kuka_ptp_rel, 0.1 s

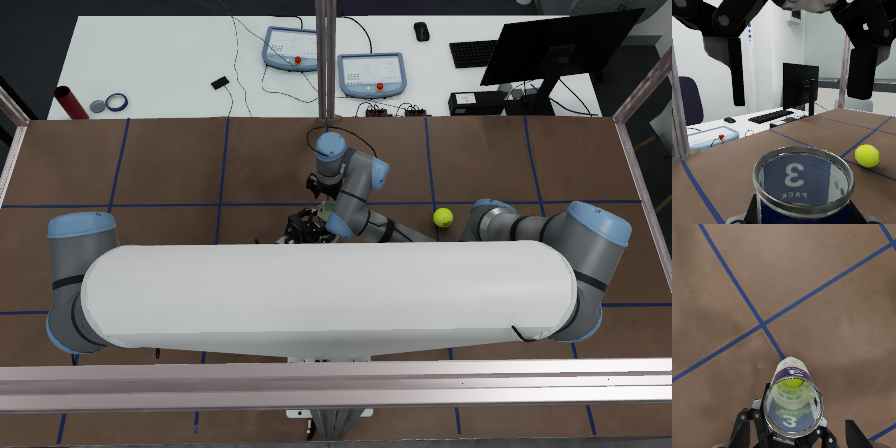R joints 36 -32 97 -115 113 95, 466 -14 264, 0 -1 -100, -52 -86 1, 87. L joints -17 -125 -75 -183 -62 -21, 467 -14 172, 68 -70 -23, -72 -70 0, 73. Camera -243 4 1575, 44 -2 -90, -3 -100 1

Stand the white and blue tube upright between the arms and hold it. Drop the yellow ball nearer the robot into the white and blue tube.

R: GRIP(87.6)
L: GRIP(33.3)
